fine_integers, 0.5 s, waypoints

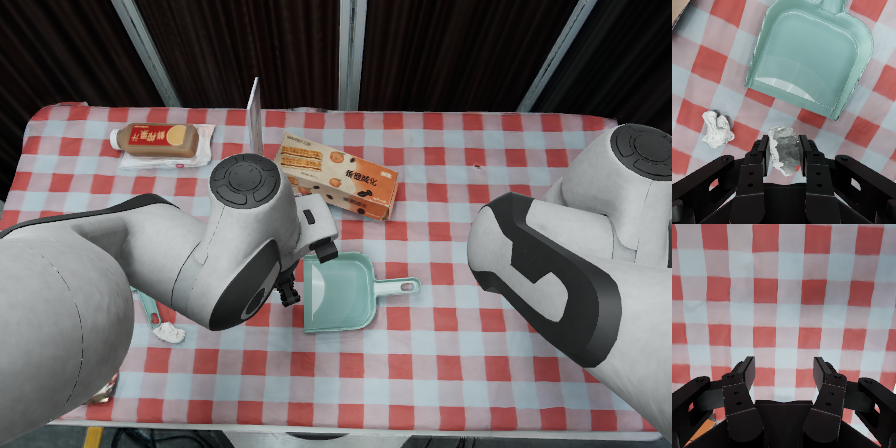R 429 -329 152, 0 0 -100, -100 -6 0, 55. L 410 32 102, 0 -2 -100, -90 -43 1, 26. Camera 176 -57 872, 40 1 -92, 4 -100 1
42853,-32924,15229,-22862,21524,54,5451,41010,3226,10189,26445,-16689,184,2588

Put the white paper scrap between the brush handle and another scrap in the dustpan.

42866,-32931,15234,-22873,21535,58,5471,39370,-6352,8848,24078,-20179,8,7
